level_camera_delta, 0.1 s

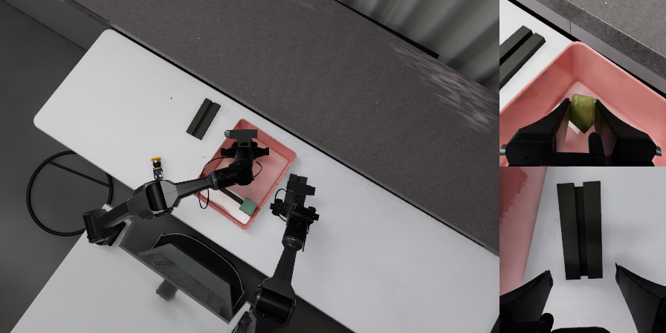R 142 1245 91, 4 99 16, 97 0 -24, 84. L -20 1222 320, 1 77 63, 100 -2 1, 29. Camera 1303, 0 98 19, 100 0 0

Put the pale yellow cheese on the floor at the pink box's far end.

R501533504500500500501 L499532501497498501488
